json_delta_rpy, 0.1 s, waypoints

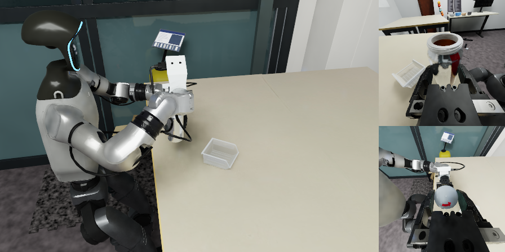R 291 -38 256, 3 92 -38, 100 -4 -2, 49. L 299 6 114, -4 -98 -19, -100 4 1, 52. Camera 184 -802 689, 16 80 -57, 98 -19 0

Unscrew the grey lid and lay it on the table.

{"right": {"position": {"x": 1.6, "y": -4.1, "z": -19.9}, "rotation": {"roll": -0.8, "pitch": 0.4, "yaw": -10.1}, "grip": 0.10}, "left": {"position": {"x": 7.5, "y": 12.0, "z": 0.5}, "rotation": {"roll": -0.8, "pitch": 0.3, "yaw": 10.5}, "grip": 0.14}}
